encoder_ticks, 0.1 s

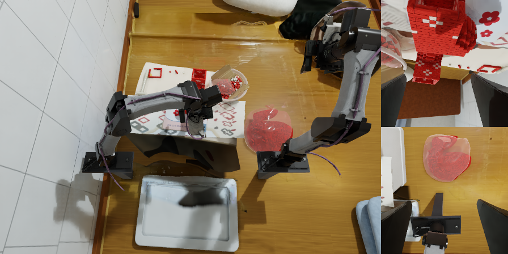R joints -12 85 110 -88 -6 -9, 271 -445 304, 46 1 -89, -1 -100 -2, 87. L joints -71 121 111 -72 -16 103, 225 4 136, 31 -4 -95, -12 99 -8, 86. Camera -240 6 991, 38 2 -92, 0 -100 -2
1912,3017,3304,1047,1982,1941,87,1243,3427,3315,1228,1863,3219,86

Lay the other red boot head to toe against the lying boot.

1912,3017,3304,1047,1982,1941,87,1324,3368,3271,1284,2012,3204,87
